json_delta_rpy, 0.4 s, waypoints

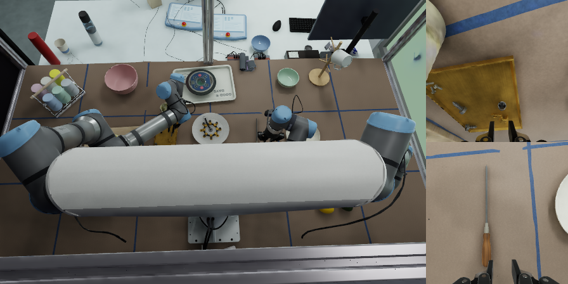R 352 -302 142, 0 0 -100, -9 -100 0, 30. L 476 224 48, -62 19 -76, -29 -96 -1, 23. Camera -165 23 1438, 37 -2 -93, -4 -100 1

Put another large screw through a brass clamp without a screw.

{"right": {"position": {"x": 0.0, "y": 0.0, "z": -0.1}}, "left": {"position": {"x": 0.8, "y": -1.3, "z": -27.9}, "rotation": {"roll": -0.1, "pitch": -0.1, "yaw": -0.1}, "grip": 0.27}}
